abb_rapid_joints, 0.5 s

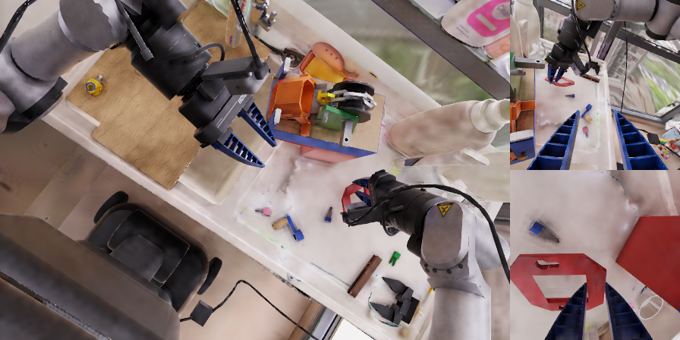R joints -78 -78 84 -69 62 -61 -51, 471 -366 72, 15 25 -96, 58 76 29, 23. L joints -53 31 -17 -102 99 72 105, 352 -100 291, -9 -95 -31, -92 -3 39, 43. Camera 249 -71 743, 15 -8 -98, 56 -81 15
T_ROB_R: MoveAbsJ [-78.2,-78.4,83.5,-68.8,62.2,-60.5,-51.1], vmax, fine, tool0;
T_ROB_R: g_MoveTo 22.6;
T_ROB_L: MoveAbsJ [-53.4,30.6,-17.2,-102.4,98.5,72.2,105.0], vmax, fine, tool0;
T_ROB_L: g_MoveTo 43.3;

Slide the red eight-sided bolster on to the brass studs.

T_ROB_R: MoveAbsJ [-71.9,-81.0,76.9,-65.3,46.7,-65.2,-62.8], vmax, fine, tool0;
T_ROB_R: g_MoveTo 0.0;
T_ROB_L: MoveAbsJ [-34.1,25.1,-16.0,-101.1,104.6,70.2,124.3], vmax, fine, tool0;
T_ROB_L: g_MoveTo 42.5;
